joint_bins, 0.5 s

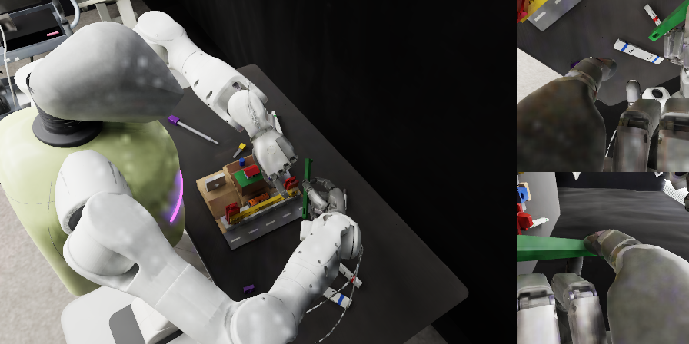R joints 57 -56 20 81 -30 26 -5, 486 -150 196, -16 98 -14, -77 -3 64, 9, tips -38 -84 195, -35 -99 194, -20 -74 103, 1 -77 96, 20 -84 87. L joints 97 -18 -9 92 -122 11 18, 390 -153 233, 20 -22 -96, 18 -95 26, 22, tips -44 77 198, -41 107 197, -20 74 102, 0 76 96, 18 82 86. Camera 68 -598 1023, 30 52 -80, 86 -50 0

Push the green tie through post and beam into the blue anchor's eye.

128 128 128 128 128 128 128 0 128 128 128 128 128 128 128 128 128 128 128 128 128 128 128 52 107 211 116 115 144 93 66 128 128 128 128 128 128 128 128 128 128 128 128 128 128 128
